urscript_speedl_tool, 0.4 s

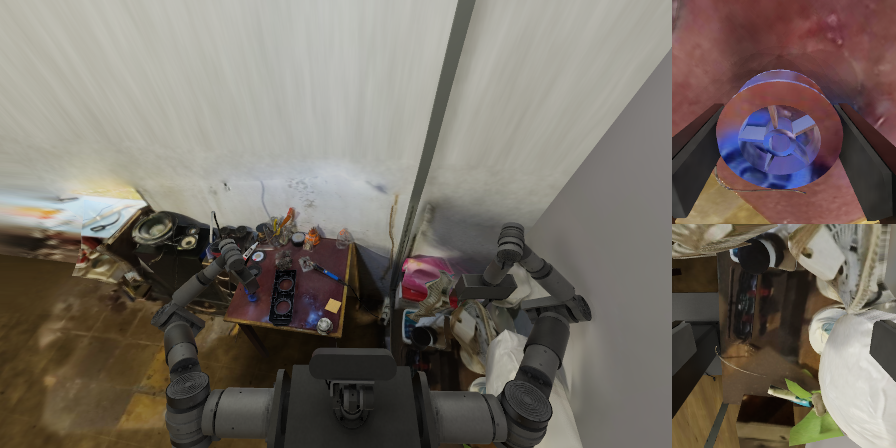R 445 923 429, 2 100 1, 100 -2 -3, 80. L -395 1089 585, 1 100 -1, 70 -1 -71, 45. Camera 1470, -2 76 65, 100 2 0

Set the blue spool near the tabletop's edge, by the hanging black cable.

speedl(in_tool([0.000, 0.000, 0.000, 0.00, 0.00, 0.00]), a=5) # right
rq_move(0) # right
speedl(in_tool([-0.104, 0.102, -0.010, 0.01, 0.00, 1.01]), a=5) # left
rq_move(160) # left
